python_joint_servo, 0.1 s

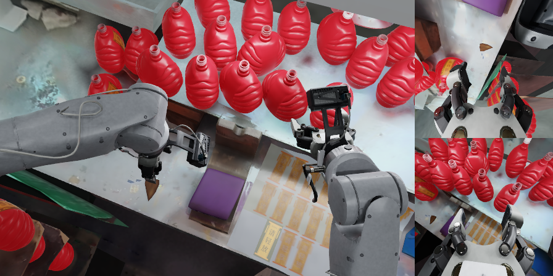R joints -48 -81 75 -95 -68 -6 68, 606 -110 304, 75 37 -55, 44 -90 1, 86. L joints -6 -52 11 -88 9 -28 -76, 442 195 190, -1 3 -100, -98 -20 0, 66. Camera 197 -13 1037, 38 13 -92, 32 -95 0
right.servo_j([-0.846, -1.413, 1.313, -1.664, -1.191, -0.111, 1.191])
right.gripper.move(0.086)
left.servo_j([-0.103, -0.907, 0.189, -1.532, 0.155, -0.495, -1.320])
left.gripper.move(0.066)

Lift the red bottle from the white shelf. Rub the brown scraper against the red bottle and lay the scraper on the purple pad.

right.servo_j([-0.764, -1.444, 1.292, -1.567, -1.191, -0.119, 1.200])
right.gripper.move(0.081)
left.servo_j([-0.078, -0.908, 0.208, -1.521, 0.263, -0.659, -1.241])
left.gripper.move(0.065)
